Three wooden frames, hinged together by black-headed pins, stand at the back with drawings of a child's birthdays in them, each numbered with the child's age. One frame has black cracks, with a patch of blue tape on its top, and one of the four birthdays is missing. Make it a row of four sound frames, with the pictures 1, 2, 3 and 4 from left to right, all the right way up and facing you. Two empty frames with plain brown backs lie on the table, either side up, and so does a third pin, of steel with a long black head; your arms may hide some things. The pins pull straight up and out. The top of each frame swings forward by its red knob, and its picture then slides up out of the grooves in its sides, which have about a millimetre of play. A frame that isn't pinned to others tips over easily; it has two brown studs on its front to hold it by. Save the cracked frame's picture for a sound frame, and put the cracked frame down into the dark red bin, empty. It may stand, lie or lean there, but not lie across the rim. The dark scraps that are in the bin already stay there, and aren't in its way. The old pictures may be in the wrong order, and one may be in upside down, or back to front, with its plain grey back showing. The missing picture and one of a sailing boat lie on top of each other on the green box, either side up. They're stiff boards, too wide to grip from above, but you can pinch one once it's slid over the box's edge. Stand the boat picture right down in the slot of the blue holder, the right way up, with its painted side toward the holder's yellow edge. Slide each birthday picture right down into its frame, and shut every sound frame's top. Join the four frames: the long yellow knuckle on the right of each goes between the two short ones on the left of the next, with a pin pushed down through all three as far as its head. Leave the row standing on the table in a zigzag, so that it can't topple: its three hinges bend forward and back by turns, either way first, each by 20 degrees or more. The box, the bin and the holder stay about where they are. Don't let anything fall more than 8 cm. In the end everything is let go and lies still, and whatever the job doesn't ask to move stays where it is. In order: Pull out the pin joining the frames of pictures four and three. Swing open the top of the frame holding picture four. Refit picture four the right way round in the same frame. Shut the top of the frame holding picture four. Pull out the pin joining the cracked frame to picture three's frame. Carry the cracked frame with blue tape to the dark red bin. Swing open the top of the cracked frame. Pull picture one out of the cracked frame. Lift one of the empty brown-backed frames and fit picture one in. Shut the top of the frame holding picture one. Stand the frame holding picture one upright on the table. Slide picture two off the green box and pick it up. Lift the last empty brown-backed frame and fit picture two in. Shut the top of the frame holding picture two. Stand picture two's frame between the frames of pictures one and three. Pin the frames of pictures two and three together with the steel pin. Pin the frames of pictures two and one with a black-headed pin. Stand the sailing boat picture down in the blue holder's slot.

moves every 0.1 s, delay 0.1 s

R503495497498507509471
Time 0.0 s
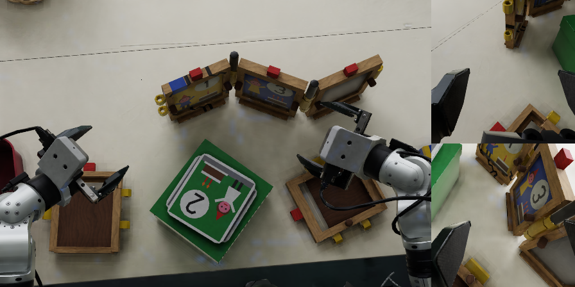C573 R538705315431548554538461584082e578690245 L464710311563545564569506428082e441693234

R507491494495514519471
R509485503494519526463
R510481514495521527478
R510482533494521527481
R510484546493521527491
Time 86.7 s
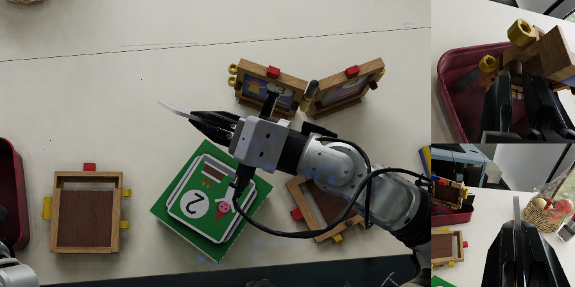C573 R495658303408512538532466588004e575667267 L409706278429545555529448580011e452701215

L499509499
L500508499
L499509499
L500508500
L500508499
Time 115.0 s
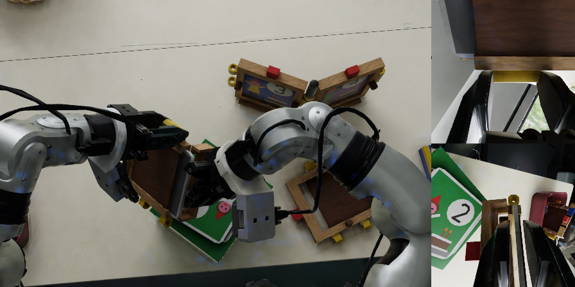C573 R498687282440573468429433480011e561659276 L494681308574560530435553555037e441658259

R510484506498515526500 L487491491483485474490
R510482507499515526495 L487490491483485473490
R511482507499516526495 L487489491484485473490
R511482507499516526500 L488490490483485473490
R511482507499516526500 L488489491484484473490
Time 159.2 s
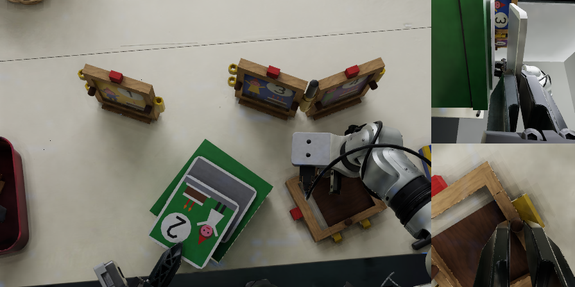C573 R547729304470595506509496600013e577668264 L494710274552498586498400498004e463693192

R500503500500501500506
hold
R500498502
R500498501
R500498501500500500480
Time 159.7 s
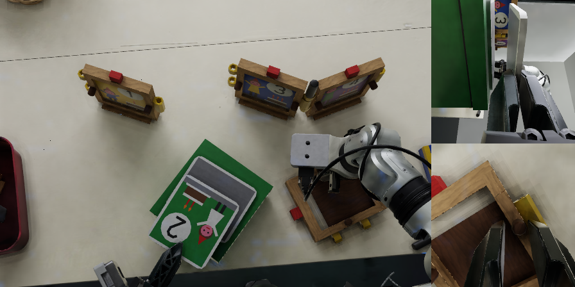C573 R547730304471595506509497600020e577669264 L494710274552498586498400498004e463693192

R500498501500500500480
R500499501500500500489
R500499501500500500489
R500499501500500500489
hold
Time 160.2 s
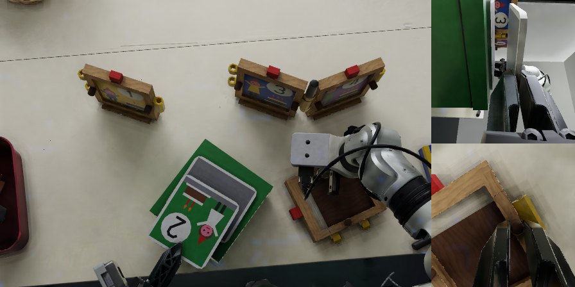C573 R546730304471595506509497599012e577668264 L494710274552498586498400498004e462693192

hold
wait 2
R500485500 L494491506507505508497
R500470500 L489482513513510516497
R499474499 L485474518518513522497
R498488498 L484472519519513523497
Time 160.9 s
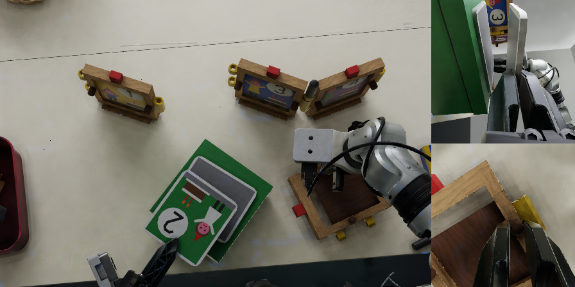C573 R547723305472596507509496599012e578666264 L491706277561497579513402486004e455692197

R498498498 L483473519519512523497
L482473520519512523497
L481472521520512522497
L479473522519512523497
R495475503510501507490 L479472522520511523497
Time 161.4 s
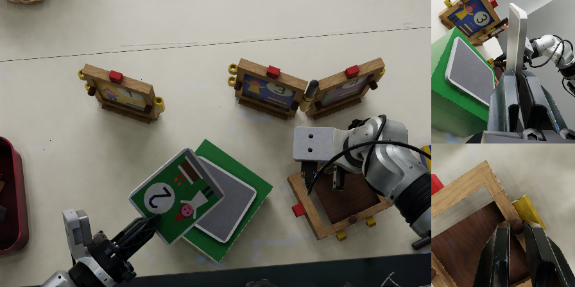C573 R547723304471596506509496600012e580663262 L485695284577503563539419456004e441688210

R491451506519503514490 L478472522520511523497e482483534
R486434508526503519490 L477472523521511523497e485482534
R478432508527501521490 L476473524520511524497
R473436509528501522490 L476473524520510524497
R471441509528502522490 L476472524521510523497
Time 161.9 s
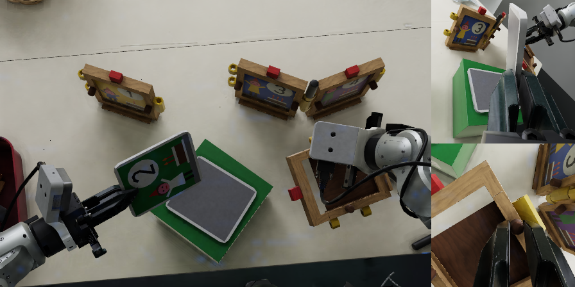C573 R542699308451579537519468593012e586658253 L478684291586518547550452428004e432678224

R466449509528502522490 L476472524521510523497
R464454509529502522490 L476471525521510523497
R460462508529502522490 L481479519515506515497
R459467508529503521490 L487489512508501507497
R455473507528503521490 L492494506503498502497
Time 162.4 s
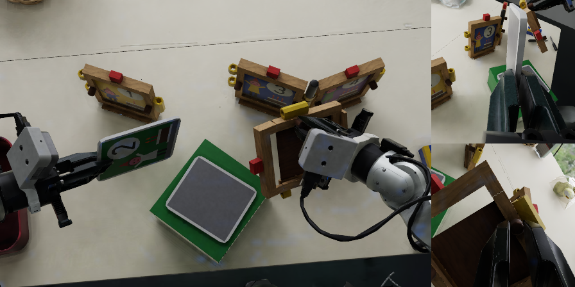C573 R529683311435544562535445576012e587658248 L472677297587532538546480413004e430668233

R453478506528503520490 L495490506504498501497
R453485506528504519490 L495489506505498501497
R453490505528504519490 L495489506505498500497
R471495503519503511490e479539516 L495491505504498500497
R490499501510503504490 L498493503503499500497
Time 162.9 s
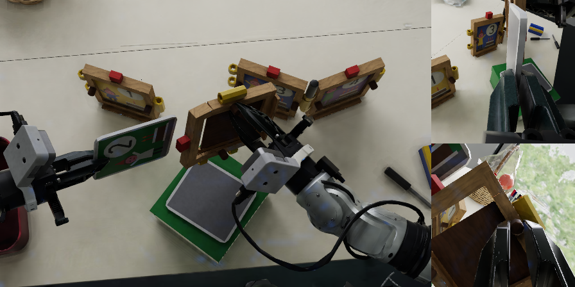C573 R507674313431495572558436551012e581673257 L471676298586533539547482413004e430668234

R502499501504502499490 L499496502
R500497499 L500498501
R499498498
R499498499
R499499499
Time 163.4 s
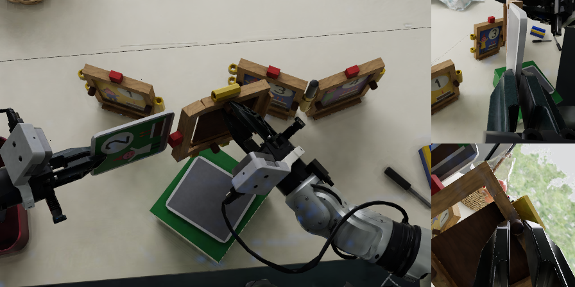C573 R506674314433491573559434546012e579677258 L470675299586532540547483413004e430667234

hold
hold
hold
hold
L503501491499499500497
L506501481499498499497
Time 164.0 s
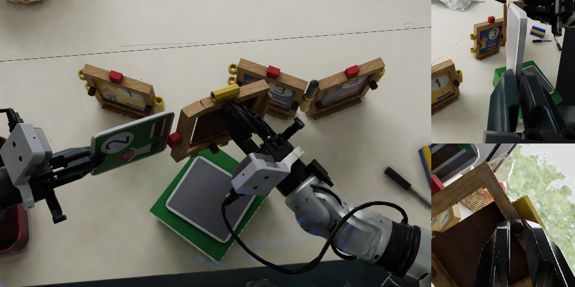C573 R506674314432490573559434546012e579678258 L470675299585532541548483414004e430667233

L515498475
L522492476502501498497
L528494481502502499497
L530499485
L521501491
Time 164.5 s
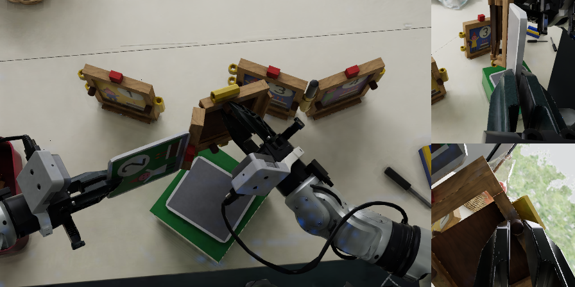C573 R506674314432490573559434546012e579678258 L477675291585532543549483415004e430669227

L510502495
L494501503
L484501509
L481503516
L485505518
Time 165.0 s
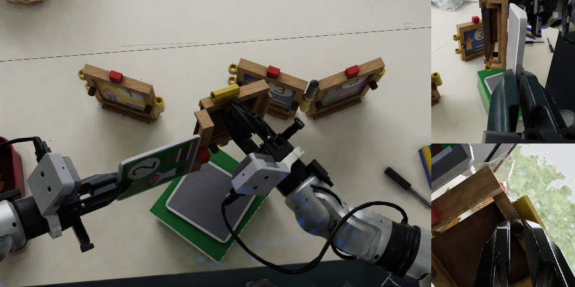C573 R506674314432490573559434546012e579678258 L477674292585531542548484414004e430669228

L490507516
L493507511
L499507507
L504507506
L506506505
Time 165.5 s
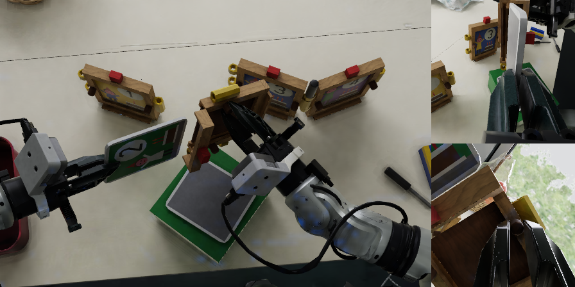C573 R506674314432490573559434546012e579678258 L475676297585532542548483414004e430668232

L506506505
L506506505
L506506505
L504506504
L502504502
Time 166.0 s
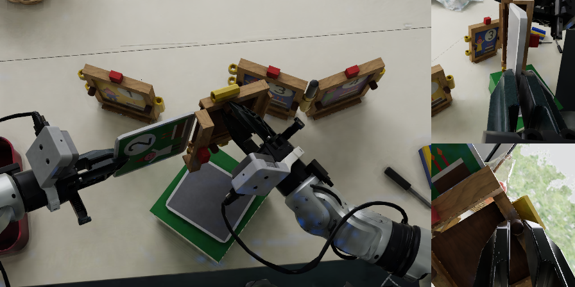C573 R506674314432490573559434546012e579678258 L477677299585532541548483414004e430669234

L501503501
hold
hold
hold
hold
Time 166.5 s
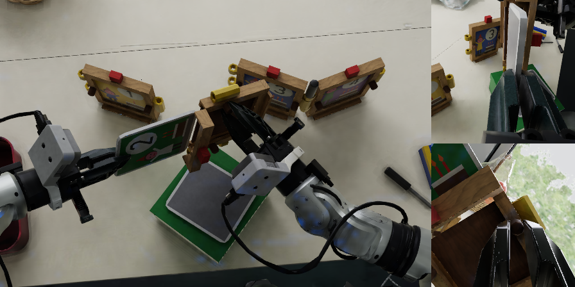C573 R506674314432490573559434546012e579678258 L477678299585532541548483414004e431669235

hold
hold
L501500501500501499497
L502501503499501499497
L503501503
L503502502
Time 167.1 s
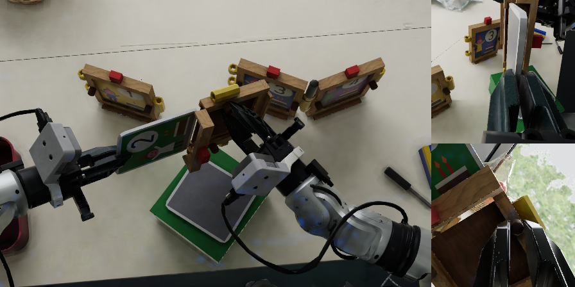C573 R506674314432490573559434546012e579678258 L478678300586531541548482414004e431670236

L503504501
L504503501
L504502500
L505502500
L505501499
